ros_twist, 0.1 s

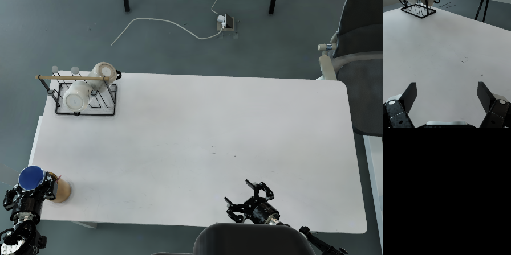R 300 -79 126, 66 56 -50, 65 -76 0, 87. L 299 548 193, 83 24 -50, -28 96 0, 77. Camera 72 55 1209, 38 2 -93, 4 -100 0

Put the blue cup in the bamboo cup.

right_twist: {linear: {x: 0.000, y: 0.000, z: 0.000}, angular: {x: 0.00, y: 0.00, z: 0.00}}
right_gripper: {position: 0.088}
left_twist: {linear: {x: 0.009, y: 0.003, z: 0.013}, angular: {x: 0.01, y: -0.05, z: 0.00}}
left_gripper: {position: 0.037}
